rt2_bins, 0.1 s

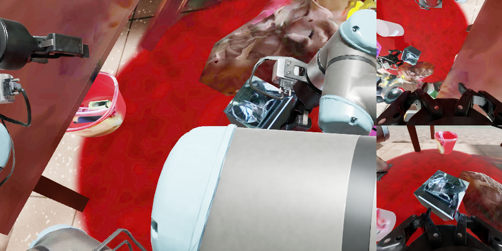R 418 3 59, -1 57 -82, 100 1 0, 67. L 365 316 409, 47 1 -88, -3 100 0, 88. Camera 1 -203 868, 39 44 -81, 18 -90 -40

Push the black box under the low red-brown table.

0 128 133 128 128 128 125 62 128 128 128 128 128 128 0
